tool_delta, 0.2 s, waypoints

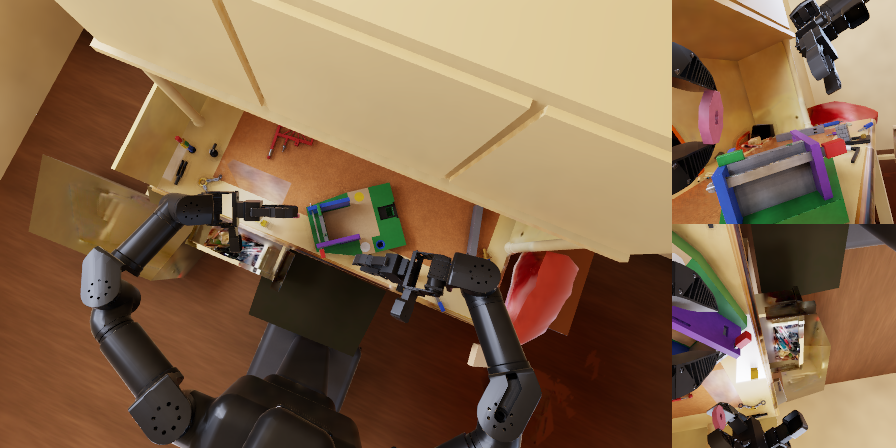R 73 948 -3, -74 67 12, -58 -71 41, 37. L -116 954 148, 99 10 -1, -9 96 27, 47. Camera 1126, 0 99 12, 100 0 0

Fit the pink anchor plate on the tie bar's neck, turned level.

R500500500500500500501 L494507498500497497455
